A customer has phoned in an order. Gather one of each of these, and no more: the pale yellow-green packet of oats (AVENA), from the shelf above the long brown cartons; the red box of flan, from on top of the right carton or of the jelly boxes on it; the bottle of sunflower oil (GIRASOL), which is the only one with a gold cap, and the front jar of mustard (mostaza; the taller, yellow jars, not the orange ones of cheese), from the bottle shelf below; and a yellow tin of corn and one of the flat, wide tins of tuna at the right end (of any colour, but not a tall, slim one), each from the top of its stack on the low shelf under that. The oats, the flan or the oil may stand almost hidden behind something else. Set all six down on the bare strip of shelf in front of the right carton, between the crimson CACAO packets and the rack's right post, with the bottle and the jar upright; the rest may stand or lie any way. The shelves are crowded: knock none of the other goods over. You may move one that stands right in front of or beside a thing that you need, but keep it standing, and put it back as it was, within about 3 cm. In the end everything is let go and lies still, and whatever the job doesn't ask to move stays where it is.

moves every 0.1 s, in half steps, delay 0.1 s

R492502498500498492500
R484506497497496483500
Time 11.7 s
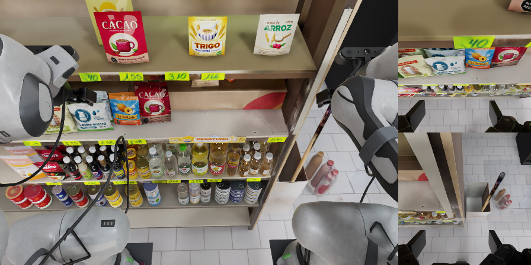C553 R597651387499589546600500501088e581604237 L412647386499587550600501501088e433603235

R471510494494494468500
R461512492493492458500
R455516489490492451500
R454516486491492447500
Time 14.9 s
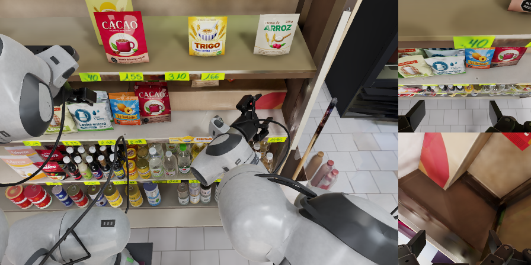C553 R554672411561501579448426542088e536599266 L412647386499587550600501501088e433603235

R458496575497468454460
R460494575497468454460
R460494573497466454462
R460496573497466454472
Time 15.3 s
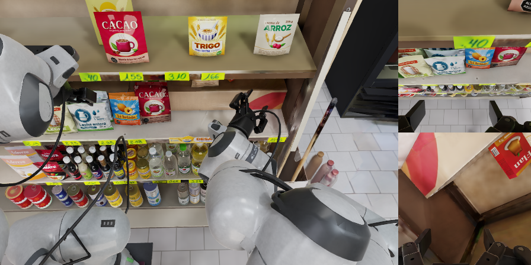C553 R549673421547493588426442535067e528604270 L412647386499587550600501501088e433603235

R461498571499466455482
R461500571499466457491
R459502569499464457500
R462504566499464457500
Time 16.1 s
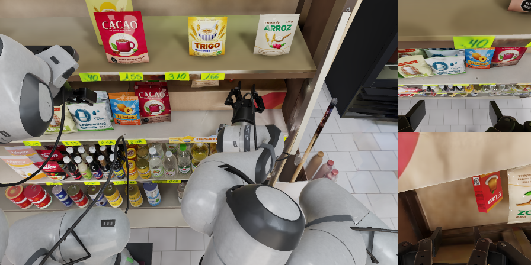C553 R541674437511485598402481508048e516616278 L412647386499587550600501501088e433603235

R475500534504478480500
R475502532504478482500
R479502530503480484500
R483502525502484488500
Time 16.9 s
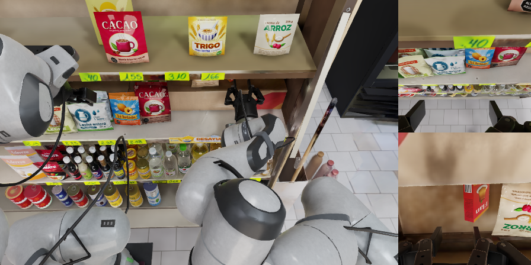C553 R537674442495485599400497495048e512620283 L412647386499587550600501501088e433603235

R490502516503492496500
R489502512502494500500
R488502510502494500500
R490502510502494500500
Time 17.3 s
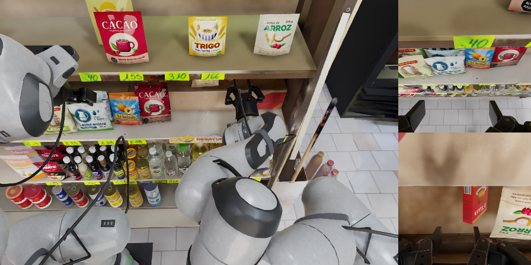C553 R536674443493485599400500493048e511621284 L412647386499587550600501501088e433603235

R494500511
R496500507
R499500506
hold
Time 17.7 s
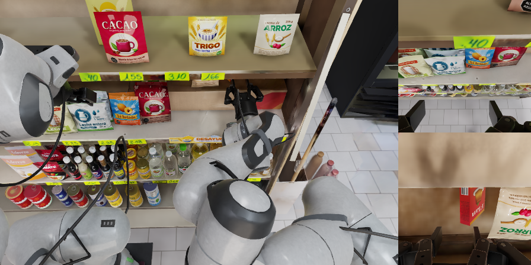C553 R536675444491484598400500491048e510624284 L412647386499587550600501501088e433603235

hold
hold
hold
hold
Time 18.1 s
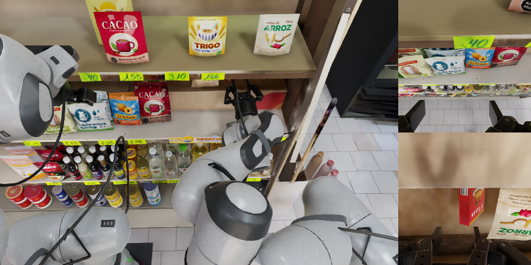C553 R535675444490484598400500490048e509625285 L412647386499587550600501501088e433604235

R497500514500494502500 L498488502505506497500
R492500529502486502500 L498478502509512496500
R489502553504476503500 L495458505517524489500
R487506571504470503500 L496440507524532485500
R489506573504472503500 L498426510526540481500
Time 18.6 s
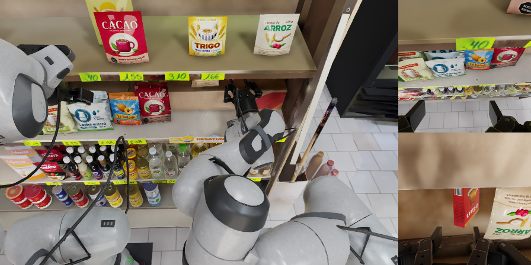C553 R533674448482483597402500481048e509625289 L410645386502585553600499496088e431605234

R488506569504476501500 L502420511529542477500
R484504558504480501500e478560559 L503420513531544478500
R478502546502482500500e479568541 L503422513531544478500
R475500540502482498500 L503424517531544478500
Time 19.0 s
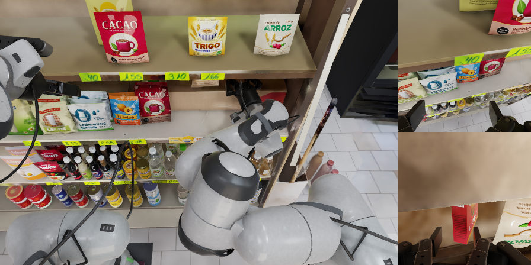C553 R533675458471481594405499470048e506629302 L408635387520576562597493477088e420609231

R474498537502482498500 L502424519531544478500
R480496527502488498500 L501424525531544478500
R490494518502494498500e485562503 L498426528533544478500
R494492509e486558491 L498426538533544478500
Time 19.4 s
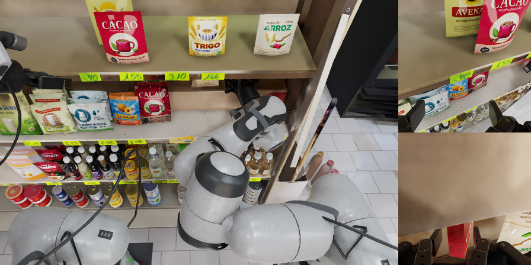C553 R530676463464482591407499463048e505635306 L407625390539563566590489457088e407613232

R493490505 L498428549533544478500
R496488501 L497430565533542478500
R496484501e490550480 L498432579535540479500
R498482500e490548478 L498448569526530485500
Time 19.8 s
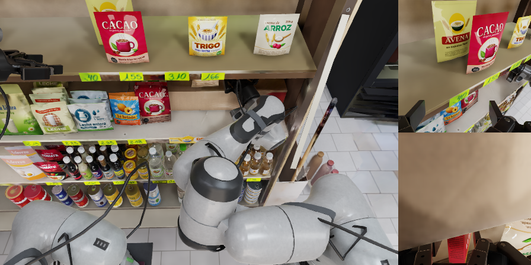C553 R529677464462483591408499461048e503642306 L406616397560546565577490437088e389616239

R496484497504502501460 L498456577523524486500
R496490497504500501460 L497460585520520490500
R500496498502500500460 L495462595522518490500
R506498501500502500465 L494466605520518490500
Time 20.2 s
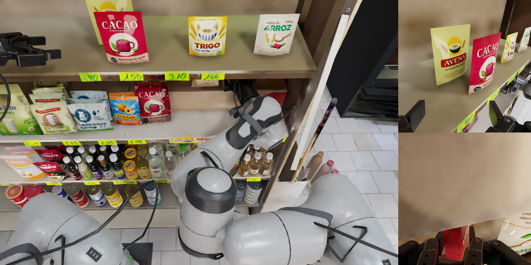C553 R528675463462481590408500461031e502646304 L407611406569536563569493428088e376617248

R508498502500502500474e498512498 L496470605518516492500
R506498501500502500483e498510498 L496474599516512493500
R502498500500500500483 L495478581511510494500
R498498500500500500483 L494480566509506496500
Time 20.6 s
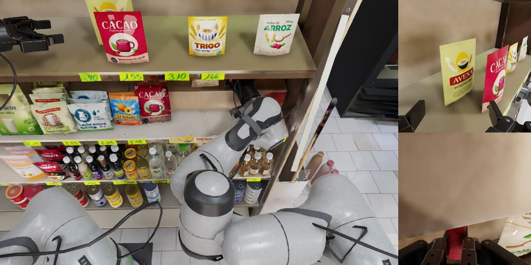C553 R529675464463481591408500462018e502648303 L407608420576526560563497422088e365618262

L492484556509504498500
L492486549509504498500
L493488545506504499500
L494492538
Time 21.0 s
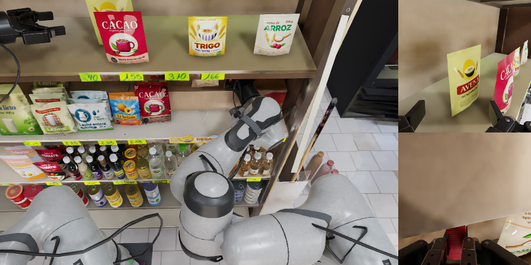C553 R529675463463481591408500462018e502649303 L407606425578523559561499420088e362618269

R502494500 L496492530
R502488500 L496494522
R502484500 L496496518
R500482498 L497498516
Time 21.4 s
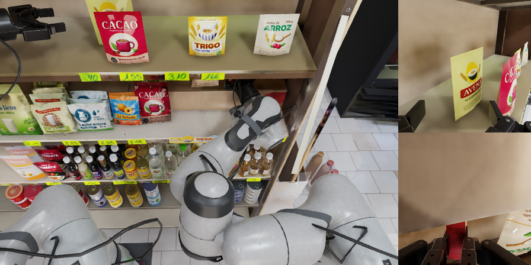C553 R529674464463480591407500462018e502648303 L406605427578522558560499420088e361618271

R500488498 L497498516
R500494498 L497500514
L500500512
R500504498 L501500506
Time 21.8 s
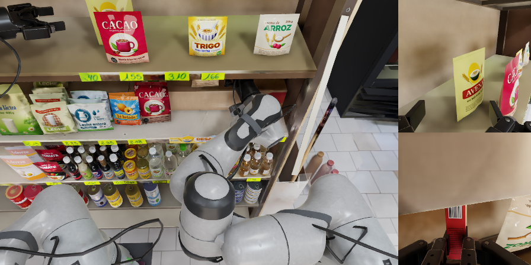C553 R529671464463479591407500462018e502648303 L406605429578522559560500420088e361617272

R500506498
R500506498e500502498
R503506496
R503504496 L499500496
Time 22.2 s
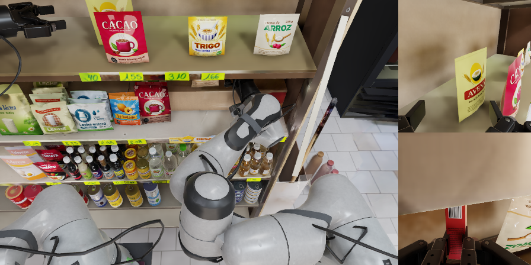C553 R529672464463480591407500462018e502648303 L406605430578523559560500420088e362616273

R503502496 L499500496
L499500496
L501500496
L501500496
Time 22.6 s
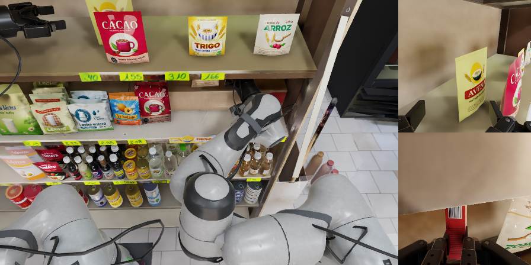C553 R529672463463481591407500462018e502648302 L406605430578523559560500420088e362616273

L501500496
L501500496
L501500496
L501500496
L501500496
L501500496
L501500496
L503500496
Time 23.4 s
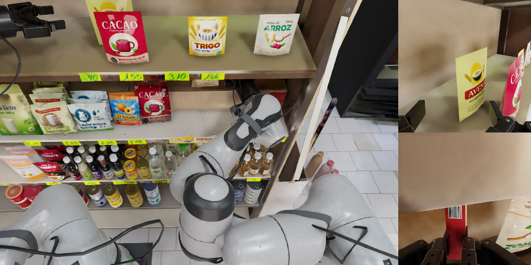C553 R529672463463481591407500462018e502648302 L406605430578522559560500420088e361616273

L503502496
L503502496
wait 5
R503498476500506500490 L516502512500508500500
R508498453500514500490 L534506525500516500500
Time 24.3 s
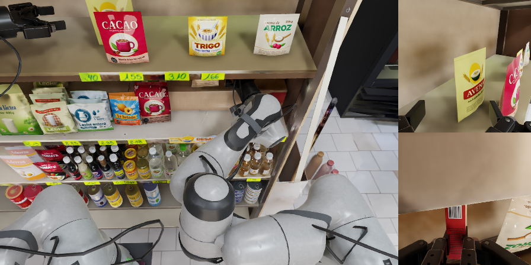C553 R529672463463481591407500462018e502648301 L406605429578522558560499420088e361616273

R516498426500522502490 L551506539500524500500
R518496404502528500490 L560504555500528498500
R518498402502530498490 L557502559500528498500
R521500398500532498490 L554500556500524500500
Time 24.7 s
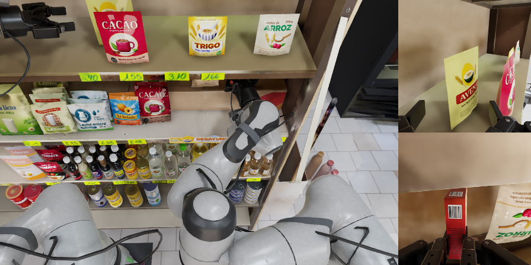C553 R530671455471481594405499470018e503648291 L414607432584522549550499414088e359617280

R527502399500534498490 L547502549500520502500
R529504408498532498490 L538502541500516502500
R530508406496532497490 L536504534499510504500
R532510405496534497490 L536508532499506504500
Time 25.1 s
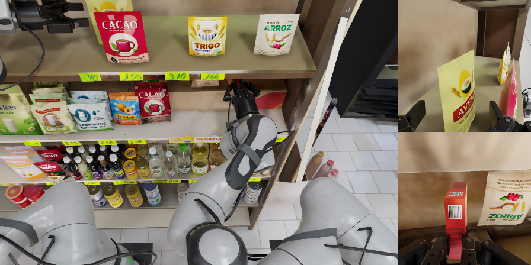C553 R533669439485479597401499485018e508647271 L423608438590520539540499408088e356618292

R531512410495532497490 L535508528499504506500
R527518408495532497490e557480404 L537510528
R528524404495534495490 L539512531
R527526418493530492490 L534512532499496506500
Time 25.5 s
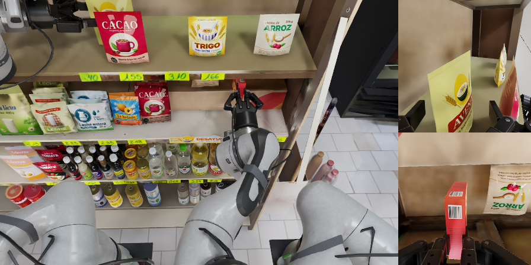C553 R535669428498478598400496497018e514647258 L428609438591520535536499407088e356618296

R516552450493522492490e530504455 L522512531501494506500
R512574482494516491490e501508496 L513510527501492506500
R514574503494512491490 L503508525499492504500
R511590517494510491490 L499508522499492504460
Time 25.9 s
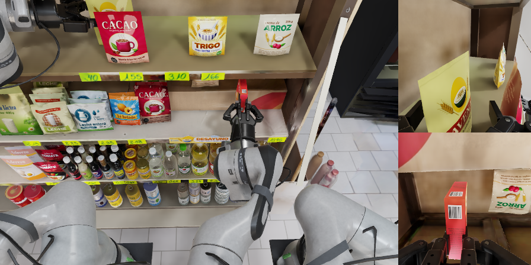C553 R537673419507479597400495506018e519648250 L432609439592520534535499406088e356618298

R504598527496510491490 L499508522499492504460
R499586526496508489490e462500553 L499506522499492504460
R496594530496508489490e461504561 L500506518499494506460
R495600532496508491490 L501504513499496504460
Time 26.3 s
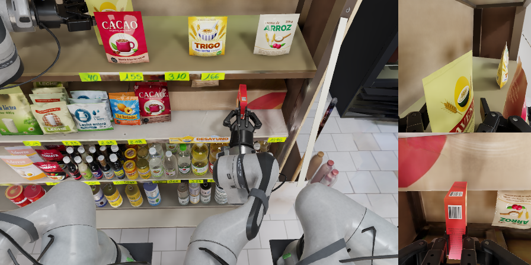C553 R538683421509479597400496509018e516651254 L432610441591520536537499407062e356618298

R495584523495508493490 L502502509499498504460
R494576519495506493490 L501500506500500502460
R493564513496506491490e479492541 L500500502500500500463
R492558507496504491490e482488535 L498498502500500498472
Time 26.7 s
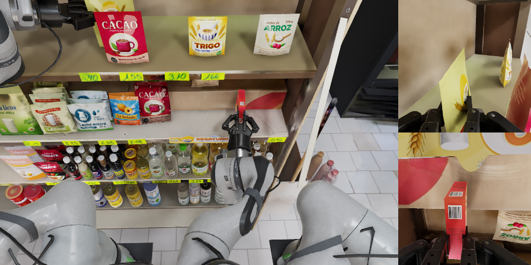C553 R538693425511479597401496510018e512653260 L432610442590523538539500408022e357616299

R495558503496504491490 L498498502500500498478
R496558501495504493490 L498498502500500498478
R496556499495504495490 L498498502500500498478
R494546499495504495490 L496486499
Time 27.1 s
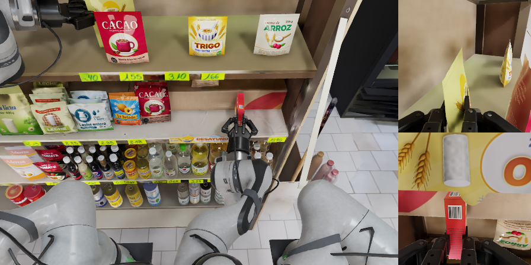C553 R538698425511479597401497510018e511654262 L432610442590523538539500408022e357616299

R494536501495504495490e488476526 L494474499
R496528501495504493490e489472524 L472470488
R496526501495506495490 L452468478
R496526499495506495490 L430472463
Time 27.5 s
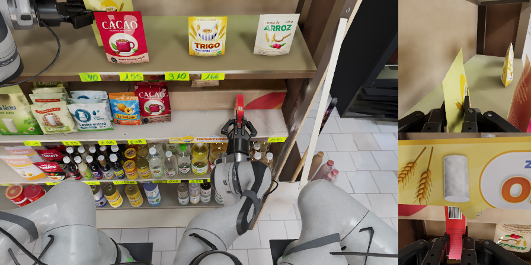C553 R538700425510478597401497510018e510654263 L430609443589522539540500408022e357616298

R495526497495506495490 L415476449
R496522497495504497490 L430482453
R499516496495504497526 L429482450
R500508498496504497526 L429484448500506498490
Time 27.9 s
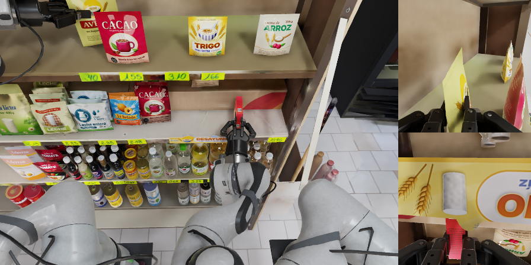C553 R537702425511480597401499511018e509653265 L419608439589523540541499409022e357616294

R500502498498502498527 L446484454500508498490
R502502498500500500518 L446484456500508498490
R502502498500500500509e500494502 L448486456500506498490
R498496479e510486484 L465486464500506498490
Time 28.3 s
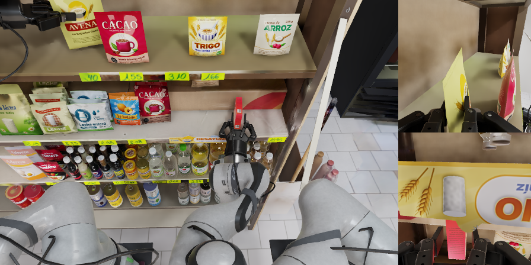C553 R537703425512481597401500513045e509650266 L410607436589523540541499409022e357617291

R496490460 L478488469500506498490
R493480433 L491488474500506498490
R489470414496498501500 L499490477500506498490
R490470418 L500490480500506498490
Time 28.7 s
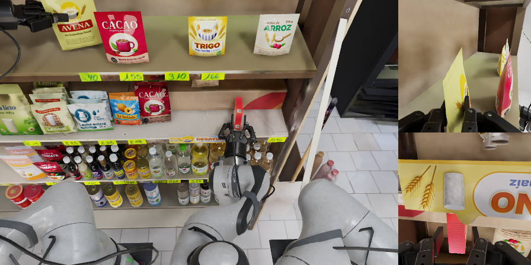C553 R536702420513481597401500513045e512645263 L406607434589523540541499409022e356618289

R488462428489498502500 L500490480500506498490
R491456443485500501500 L500488482
R493456456483500503500 L501486486
R496466460481502504500 L502488490
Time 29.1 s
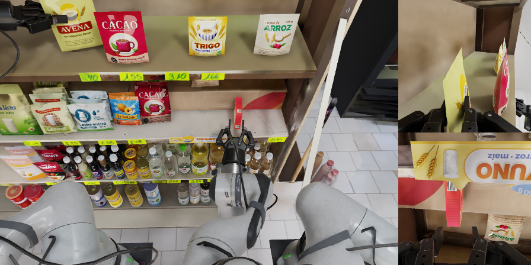C553 R532696412512484598401500512045e518636255 L406607432590523538539500408022e356619289

R497478467481500504500 L503492495
R499490475485498501500 L504496499
R498492479485498501500
R498492481488498500500 L504502503
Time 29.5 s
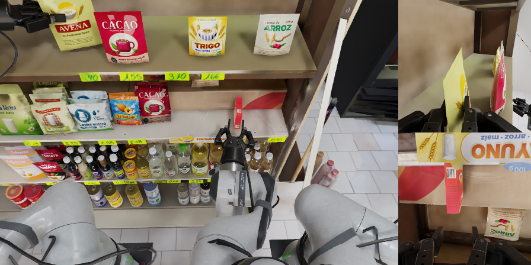C553 R532693408514490599401499514045e524626253 L406605431590522537538499408022e355621289

R496488481488496500500 L504502503
R492488480487496501500 L502502502
R492488478485496501500
R492490480487496501500
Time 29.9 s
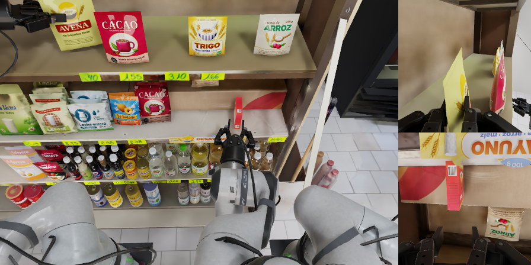C553 R531692407514494599401499514045e527622252 L407605431590522537538499408022e355621289

R495494485490496500500e527490479
R497498487494496501500e518500481
R498500491496496499500
R498500491496496499500
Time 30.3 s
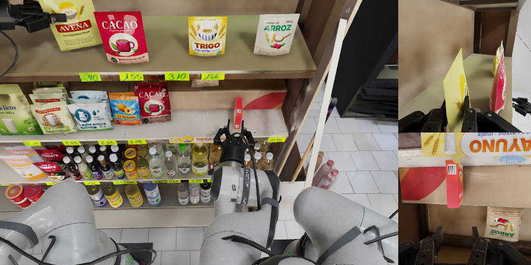C553 R531691406515496599401499514045e529619251 L407605431590522537538499408022e355621289

R497500493496496499500
R497496493
R497494495
R498494498
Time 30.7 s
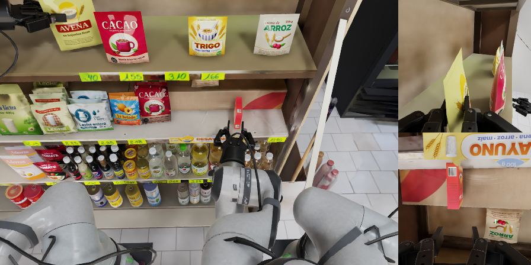C553 R531692405514499599401500514045e530619250 L407605431590522537538499408022e355621289

R500496502
R499496504
R499498504
R499498504
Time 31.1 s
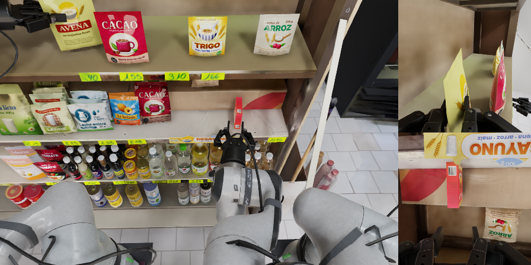C553 R531691405513498599401500513045e531620249 L407605431590522537538499408022e355621289

hold
hold
hold
hold
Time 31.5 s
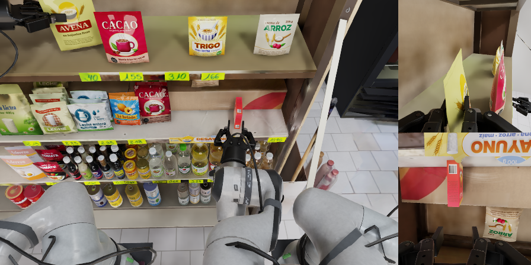C553 R531691405513498599401501513045e531620249 L407605431590522537538499408022e355620288

R498502502
R494494499493498505500 L501500478
R492486498485496505500 L500498451500496500490
R493474494476496507500 L500496422500494500490
R494470489470494508500 L500492400502492500490
R498474481465496509500 L503488386502492498490
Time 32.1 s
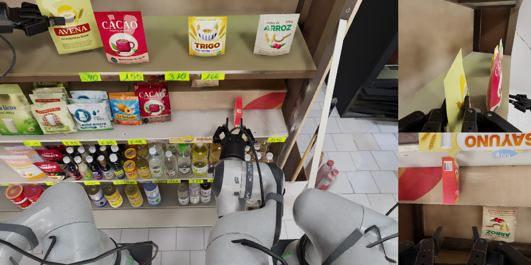C553 R528686406510505599401498510045e534617248 L406606425589524539540499408022e357620282

R504490480473498504500 L507486407503494495490
R511496476471496504500 L511484408504496493490
R516502473469494504500 L513480407504498491490
R518498471466492505500e562440509 L515476397504498491490
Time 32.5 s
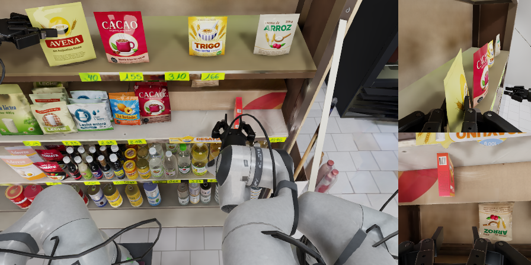C553 R528682404507516598400495508045e540611247 L405607414587527542544500410022e360621269

R517502475473494504500e549452508 L515476409504498491490
R520508473472492506500 L515478401504498491490
R525514470472490508500 L516478393504500491490
R528518465469488512500 L518478383504500491490
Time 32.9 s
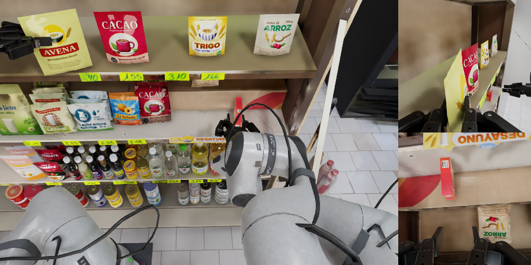C553 R530678401502530595400492504045e548605247 L404606402585527546547499412022e365625257

R523524470473490513500 L519478400504502491490
R520542473472490517500 L537500412506504491490
R517554477472488519500e589408574 L555520424504508491490
R519562477469486522500e594406587 L572536431504510491490e535542440
